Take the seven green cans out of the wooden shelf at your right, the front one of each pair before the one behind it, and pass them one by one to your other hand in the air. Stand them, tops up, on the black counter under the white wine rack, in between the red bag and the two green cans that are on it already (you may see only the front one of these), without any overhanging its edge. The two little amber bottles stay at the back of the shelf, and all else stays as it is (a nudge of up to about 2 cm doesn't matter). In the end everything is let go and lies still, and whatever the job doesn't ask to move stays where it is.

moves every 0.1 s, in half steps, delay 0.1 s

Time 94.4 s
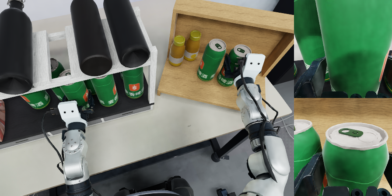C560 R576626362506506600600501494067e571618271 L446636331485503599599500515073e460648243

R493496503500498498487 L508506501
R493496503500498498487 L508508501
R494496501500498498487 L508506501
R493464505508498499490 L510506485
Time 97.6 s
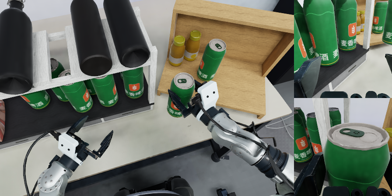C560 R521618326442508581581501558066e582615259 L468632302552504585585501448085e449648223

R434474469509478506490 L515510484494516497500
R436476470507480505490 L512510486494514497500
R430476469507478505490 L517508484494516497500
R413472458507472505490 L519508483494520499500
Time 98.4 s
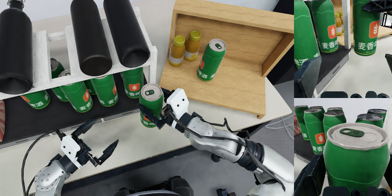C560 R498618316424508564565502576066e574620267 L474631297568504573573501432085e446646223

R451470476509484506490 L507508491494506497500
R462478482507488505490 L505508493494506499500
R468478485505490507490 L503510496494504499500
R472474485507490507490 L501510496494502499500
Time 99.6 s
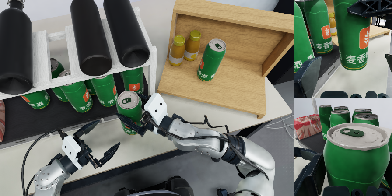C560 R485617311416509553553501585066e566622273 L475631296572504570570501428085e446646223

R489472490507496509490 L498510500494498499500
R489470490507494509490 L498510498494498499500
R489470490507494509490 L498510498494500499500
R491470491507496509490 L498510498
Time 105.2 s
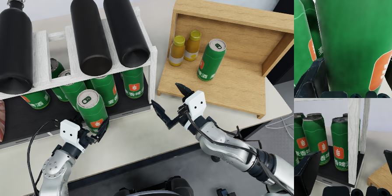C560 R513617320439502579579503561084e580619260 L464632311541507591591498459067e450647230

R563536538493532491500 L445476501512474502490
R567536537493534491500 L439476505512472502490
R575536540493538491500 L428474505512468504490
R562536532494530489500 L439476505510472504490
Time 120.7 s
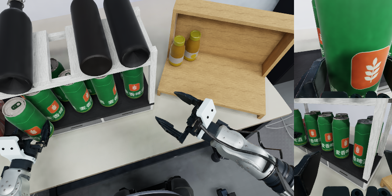C560 R512614308419503559559500581085e584616252 L419632305494507600600497506066e444645225

R504532499487500494500 L433470526509470509490
R506532499487502494500 L442470531509476509490
R506532499489502494500 L448470534509480509490
R506532499487502494500 L457472530509482509490
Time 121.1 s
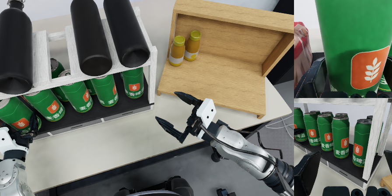C560 R513614308419503559559500581085e584616252 L408632310478507597597497522066e443644231

R504530499489500492500 L470470522509488509490
R504532499487500492500 L478466521511492510490
R504532499487500492500 L484464522511496510490
R506534499487502492500 L486460522511496510490
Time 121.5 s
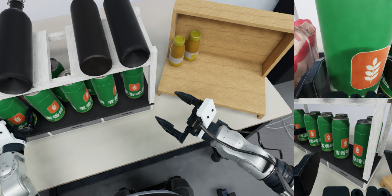C560 R512613308419502559559500581085e584616252 L404634314472508596596497529066e443642236

R506534499487502492500 L487460520510496512490
R506532499487502492500 L489460519510496512490
R504532499487500494500 L489460519510498512490
R504532499487500494500 L489458519512498512490
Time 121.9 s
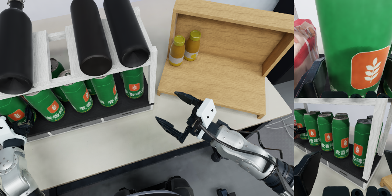C560 R513614308419503559559500581085e584616252 L402634316470508595595497530066e443641238

R504532499487502494500 L492456515512498512490
R506534499487502492500 L494456511512498512490
R504532499487502494500 L497454508510500512490
R504532499487500494500 L497454506511500510490
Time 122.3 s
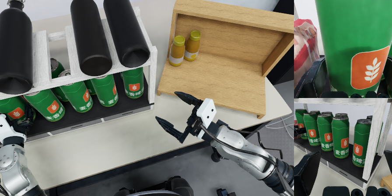C560 R513614308419503559559500581085e584616252 L401635318469508595595497531066e442641240

R504534499487500494500 L499454506511500510490
R504534499487500492500 L499454506513500510490
R506532499487502492500 L499452506512500512490
R506532499487502492500 L499452506512500512490
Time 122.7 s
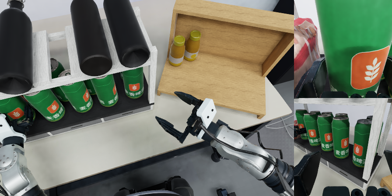C560 R512614308419502559559500581085e584616252 L401635318469509595595497531066e442641240

R504534499487502494500 L499454506512500512490
R504534499487500494500 L499454506513500510490
R504534499487500494500 L499454506513500510490
R504534499487500492500 L499454506513500510490
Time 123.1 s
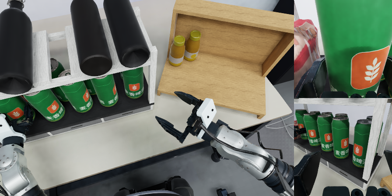C560 R512613308419502559559500581085e584616252 L401635318469508595595498531066e442641240

R506534499487502492500 L499454506513500510490
R506534499487502492500 L499454506511500510490
R506534499487502492500 L499454506511500510490
R504534499487502492500 L499456506511500510490
R504534499487502492500 L499452506512500512490
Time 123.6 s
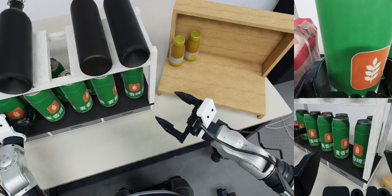C560 R513614308419503559559500581085e584616252 L401635318469509595595497531066e442641240

R502526498491500494500 L499450506514500512490
R503524496490500496500 L499452506512500512490
R502522498490500496500 L499452506512500512490
R502522498492500497500 L499454506513500510490
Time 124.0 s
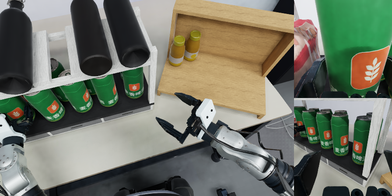C560 R513615308420505560560501580085e584616251 L401635318469508595595498531066e442641240

R502520498492500497500 L499454506513500510490
R502520498492500497500 L499454506513500510490
R502520498492500497500 L499456506513500510490
R504520499493500495500 L499456506513500510490
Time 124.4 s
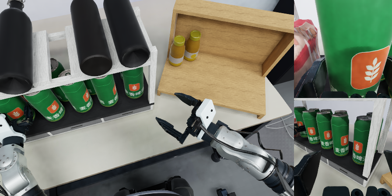C560 R513615308420505559560501580085e584616251 L401634318469507595595498531066e442641240

R504520499493500495500 L499462504509500509490
R504520499493500495500 L499468504507500507490
R504520501492500497500 L499470504507500507490
R504520501492502497500 L499470504507500507490
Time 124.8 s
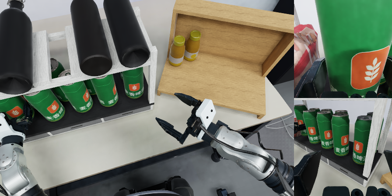C560 R513615308419505559559501581085e585616251 L401633318469506595595498531066e442640240

R504520501492502497500 L497470504507500507490
R504520501492502497500 L497470504507500507490
R502520498492500497500 L497470504507500507490
R502520498492500497500 L499470504507500507490
R502520498492500497500 L499470504507500507490
R504520499492502497500 L500476502507500505490
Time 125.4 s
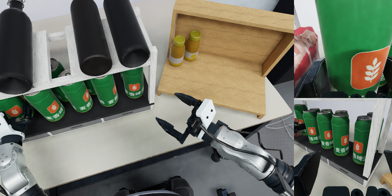C560 R513615308419505559559501581085e585616251 L401632318469505595595498531066e442640240

R504520501492502497500 L500480502505498505490
R502516500494500497500 L500480502505500505490
R500514500495500495500 L500480502505500505490
R502514500495500495500 L500482502505500505490
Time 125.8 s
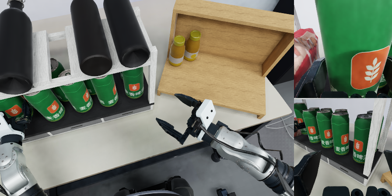C560 R513616308420505559559502581085e585616251 L401631318469504595595499531065e442640240

R502514500494500497500 L500494500503500505490
R502514498494500497500 L500508500500500502490
R502514500494502497500 L502516498
R504514501494502497500 L502520498498500502490
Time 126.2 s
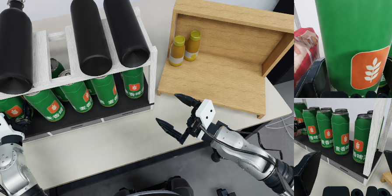C560 R513616308419506559559501581085e585616251 L401633318469505595595499531065e442640240

R502514498 L504518499500500502490
R502514498 L502514500500500502490
R500512498 L502516500
R502512498 L502516500500500502490
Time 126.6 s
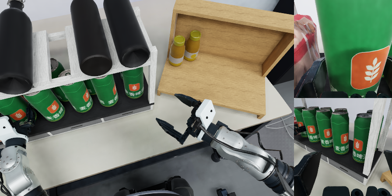C560 R513616308420506559560501580085e585616251 L401637318469507595595499532065e443641239

R502512498 L504510501500500502514
R500512498 L502508500498500500514
R500510498 L502512500496500499510
R500510498 L502518500492500497500
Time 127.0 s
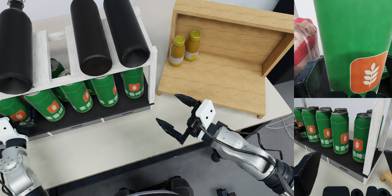C560 R513616308420506559560502580085e585616251 L401636318469504595595500531078e444642239

R500512498 L502518500492500497500
R502512498 L502518500492500497500
R502512498 L509516481494500497500
R502512498 L516514464
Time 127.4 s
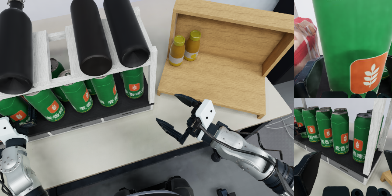C560 R513616308420506559560502580085e585616251 L401637318469504595595500531078e443642239

R502510500 L521506441
R502510500 L525500431
R500510500 L521498447
R500508500 L516496452
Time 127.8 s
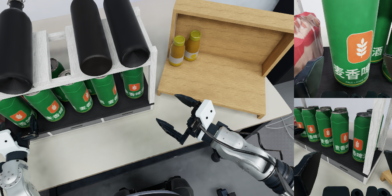C560 R513617308420506560560502580085e585616251 L404637308469506595595501531078e446645230

R500508500 L513500454
R500508500 L514504452
R500508498 L512504461
R500508498 L507506471
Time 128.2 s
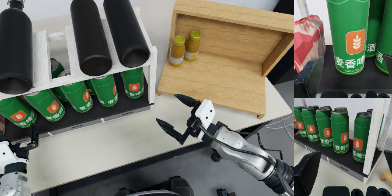C560 R513617308420507559560502580085e585616251 L407635300469505595595501531078e448647224

R500508498 L504510474497498493500
R500508500 L504512476497498493500
R502508500 L504512476497500495500
R502508500 L503512478
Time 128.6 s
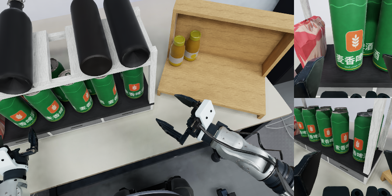C560 R513617308420507559560502580085e585616251 L408634297469504595595500531078e449647221

R502508500 L503512478497498495500
R502506500 L503512478497498493500
R502506500 L501514482497498493500
R502506500 L498516488495498495500
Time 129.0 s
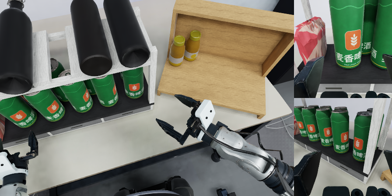C560 R513617308420507559560502580085e585616251 L409633294469504595595500531078e450647218

R502506500 L497516491495498495500
R500506500 L497518491495498495500
R500504500 L497518491495498495500
L495516491497498495500
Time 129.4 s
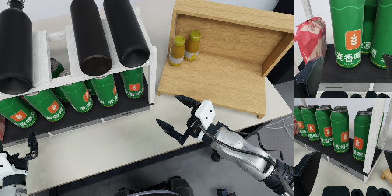C560 R513617308420508559560502580085e585616251 L410633294469504595595500531078e450647218

L495516491497498495500
L495516491497498495500
L497520491495498495500
L497520493495498495500
L497514495497498495500
